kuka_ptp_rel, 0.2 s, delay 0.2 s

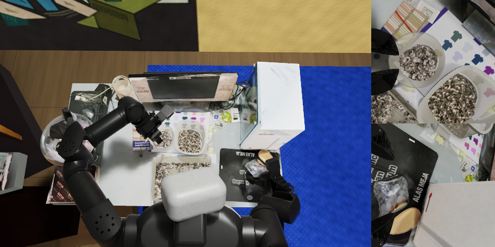R joints 37 -9 -20 -150 23 66 55, 269 -326 106, 54 18 -82, 31 -95 0, 92. L joints -74 40 -80 -91 119 81 45, 405 162 124, 5 -5 -100, -70 -71 0, 24. Camera 56 12 1381, 32 0 -95, 1 -100 0

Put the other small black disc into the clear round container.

L: PTP_REL {A1 -2.68, A2 0.40, A3 -3.49, A4 -0.80, A5 -0.65, A6 -1.91, A7 -2.52}
L: GRIP(25.1)
